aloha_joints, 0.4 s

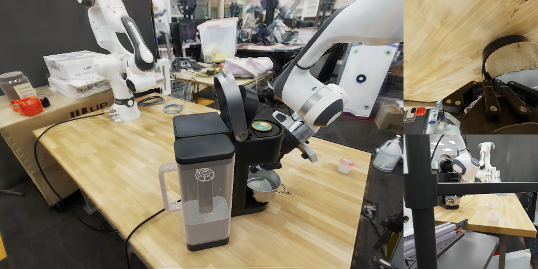R joints 29 33 -24 -127 104 138 -142, 568 130 82, 35 56 -75, -85 53 0, 6. Camera 259 589 527, 69 -53 -50, -62 -78 -3
[0.509, 0.572, -0.413, -2.212, 1.818, 2.404, -2.486, 0.07]

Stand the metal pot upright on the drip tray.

[0.506, 0.580, -0.403, -2.203, 1.838, 2.409, -2.478, 0.36]
